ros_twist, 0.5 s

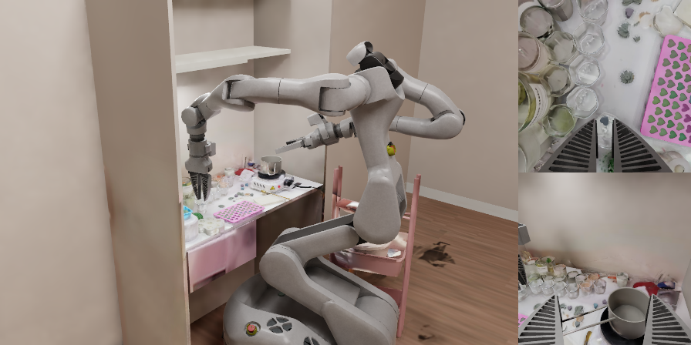R 353 -262 205, 92 -1 -38, -2 -100 -2, 119. L 581 36 64, 0 -7 -100, -100 9 0, 21. Camera -301 1666 836, 35 -87 -34, -93 -37 0

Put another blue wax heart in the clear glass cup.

right_twist: {linear: {x: 0.000, y: 0.000, z: 0.000}, angular: {x: 0.00, y: 0.00, z: 0.00}}
right_gripper: {position: 0.119}
left_twist: {linear: {x: -0.042, y: -0.105, z: 0.021}, angular: {x: -0.06, y: -0.06, z: -0.02}}
left_gripper: {position: 0.025}
